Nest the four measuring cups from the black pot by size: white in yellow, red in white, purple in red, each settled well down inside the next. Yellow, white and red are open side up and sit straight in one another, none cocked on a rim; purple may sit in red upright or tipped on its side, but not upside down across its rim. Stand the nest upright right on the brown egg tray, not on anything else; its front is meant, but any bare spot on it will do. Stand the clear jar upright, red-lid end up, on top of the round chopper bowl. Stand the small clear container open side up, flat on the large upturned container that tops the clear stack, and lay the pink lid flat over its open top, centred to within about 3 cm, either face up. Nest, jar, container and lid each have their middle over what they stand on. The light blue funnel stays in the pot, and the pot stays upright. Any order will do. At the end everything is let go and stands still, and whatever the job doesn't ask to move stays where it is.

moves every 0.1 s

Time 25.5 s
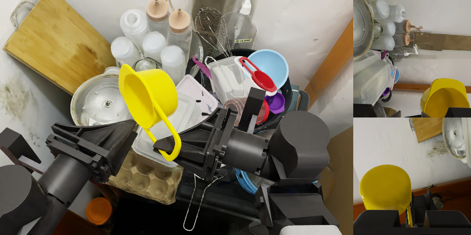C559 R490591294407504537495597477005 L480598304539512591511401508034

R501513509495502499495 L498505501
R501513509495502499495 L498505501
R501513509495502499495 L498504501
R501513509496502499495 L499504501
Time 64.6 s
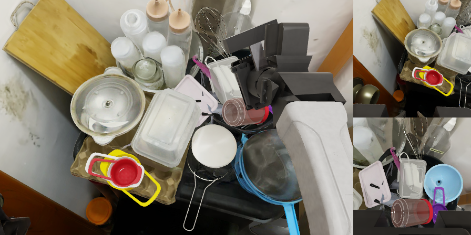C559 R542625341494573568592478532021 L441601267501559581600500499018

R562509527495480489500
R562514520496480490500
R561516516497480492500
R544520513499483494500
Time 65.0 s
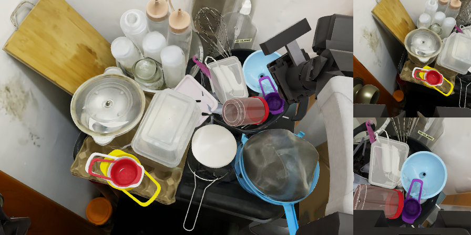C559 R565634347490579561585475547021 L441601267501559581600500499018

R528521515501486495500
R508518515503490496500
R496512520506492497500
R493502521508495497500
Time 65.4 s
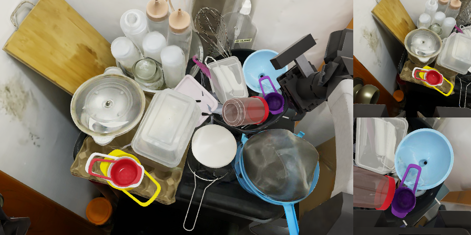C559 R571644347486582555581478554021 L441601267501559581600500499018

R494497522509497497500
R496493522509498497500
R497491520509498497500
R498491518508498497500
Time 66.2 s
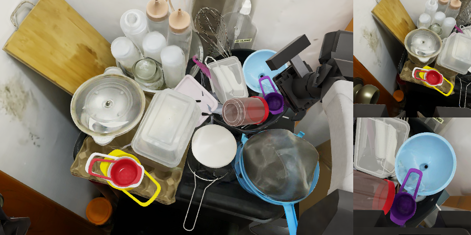C559 R570645350486581557580475555021 L441601267501559581600500499018

R499491512506499498500
R501494508504500499500
R501496503
R501497501
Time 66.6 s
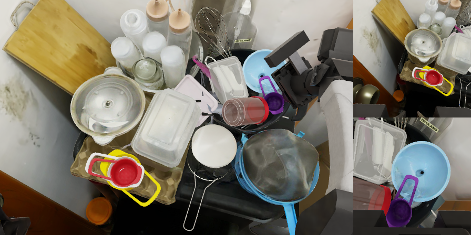C559 R570644352486578561579472555021 L441601267501559581600500499018

R501498499
R501498499
R501499499
R501498499
R501499499
R501498499
R501499499
R501498499
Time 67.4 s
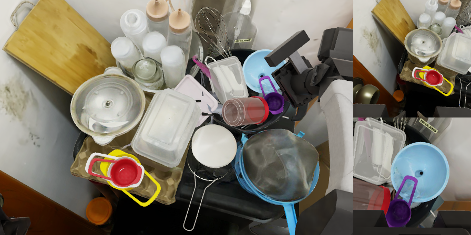C559 R570643353486578561579471554021 L441601267501559581600500499018

hold
hold
R500501498
R500502498
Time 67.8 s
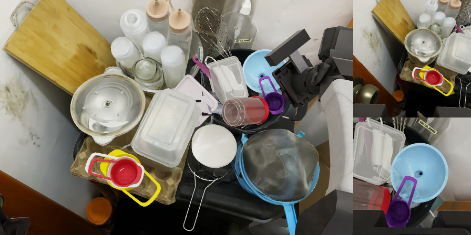C559 R570643353486578561579471554021 L441601267501559581600500499018

R500502498
R500502498
hold
R498505502500500498500
R497509505500501497500
R496514509500501495500
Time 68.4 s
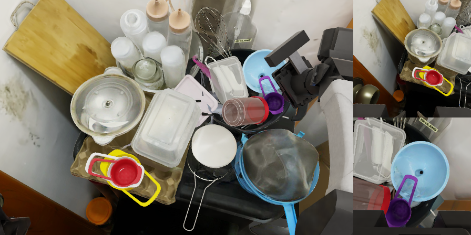C559 R570643352487579561579471554021 L441601267501559581600500499018

R494516513501501495500
R493518515501501495500
R495520513500501496500
R498519511
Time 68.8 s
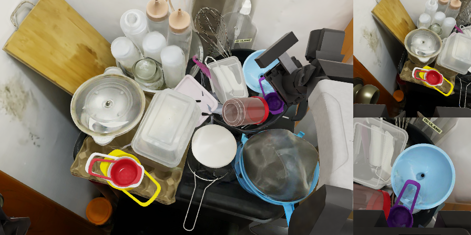C559 R567647355490579560577468555021 L441601267501559581600500499018

R500516511
R501511512
R500504512503501499500
R499501512504501499500
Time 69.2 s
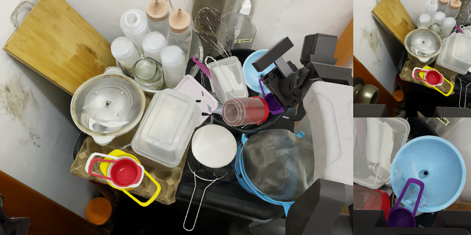C559 R568651356491580559577469555021 L441601267501559581600500499018

R498502513504501499500
R498502512503501499500
R498502510
R498502508
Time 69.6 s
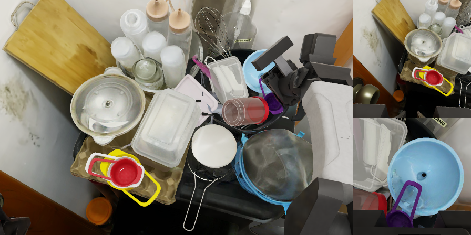C559 R568651357491580560577468554021 L441601267501559581600500499018

R498501507
R498501506
R498501506
R498501505
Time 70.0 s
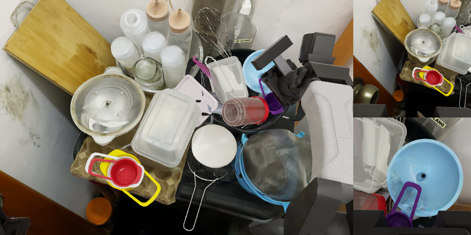C559 R568651358492579560578467554021 L441601267501559581600500499018

R498501505
R500500503
R501499502
R501498501
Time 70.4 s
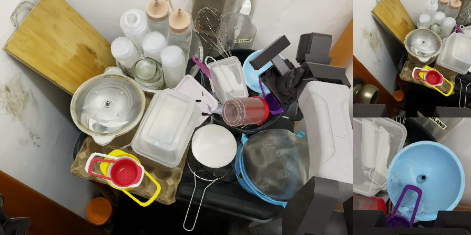C559 R567652359492579561578467554021 L441601267501559581600500499018

hold
hold
hold
R501499499500500500479
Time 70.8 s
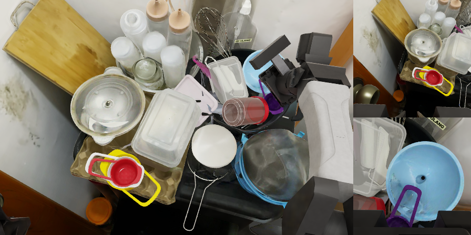C559 R567652359492579561578467553015 L441601267501559581600500499018

R501499499500500500479
R500499499500500500491
hold
hold
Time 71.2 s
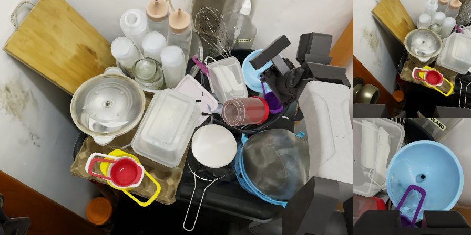C559 R567652359492579561578467554004 L441601267501559581600500499018

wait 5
R502498499501499501497
R503496500502499501497
R506490499504498503497
R506484499506497504497
R505472497509497505497
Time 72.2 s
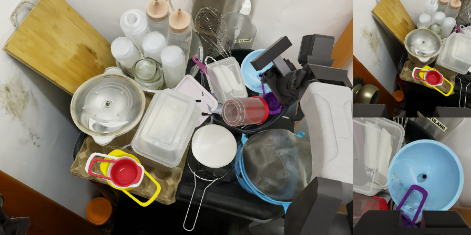C559 R567652358488578562578469554002 L441601267501559581600500499018

R506461497511499503498
R501446496513499501498
R497434495514499500498
R484434491512502503498
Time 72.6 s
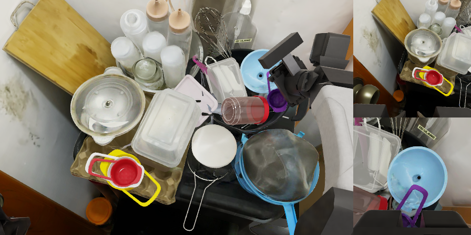C559 R568642356488573568579465551002 L441601267501559581600500499018

R474440486508505506498
R460460473499513513498
R446478463490519518498
R440492451483525521498
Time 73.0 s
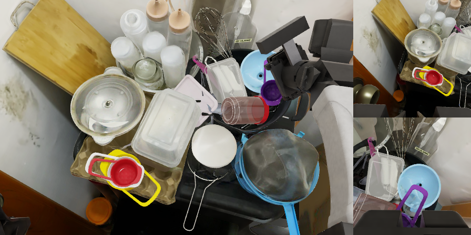C559 R557630349489570570587473541002 L441601267501559581600500499018

R441499442479530522498
R449499434478534520498
R455496432479537518498
R460492432481538515498
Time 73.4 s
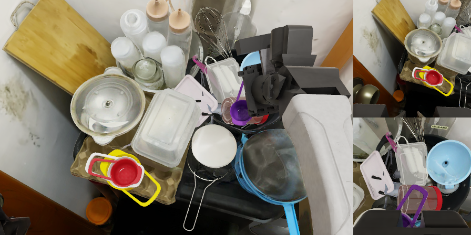C559 R538630332493582557598497517002 L441601267501559581600500499018

R462490432482539513498
R466491432484539511498
R469492432485540509498
R475493434488540506498
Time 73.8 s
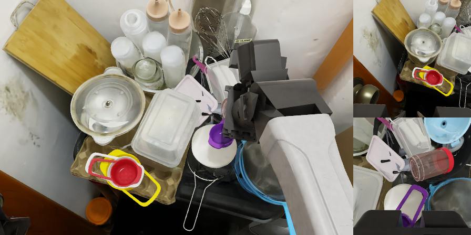C559 R526628314502589546598507483002 L441601267501559581600500499018

R478493438490540504498
R477494445494540502498
R474495451497540502498
R468497458500539501498
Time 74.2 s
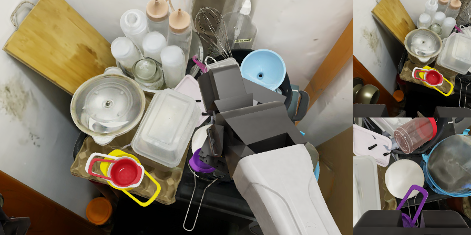C559 R516627298514592538586507450002 L441601267501559581600500499018

R464499464503539501498
R460500471507539501498
R459500476510539501498
R461499481514537501498
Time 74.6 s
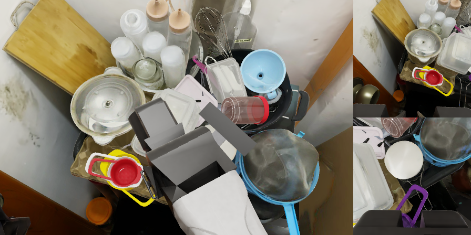C559 R500628289525589537567512427002 L441601267501559581600500499018

R465499485517535502498
R470504495515528501498
R474510502511523501498
R477517511506516500498
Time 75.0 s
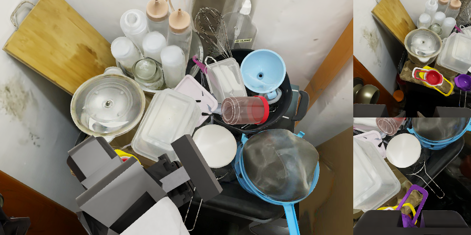C559 R487630286532585542548524416002 L441601267501559581600500499018

R476517516504511500498
R472513519504507501498
R469512519504504501498
R468513518503502502498
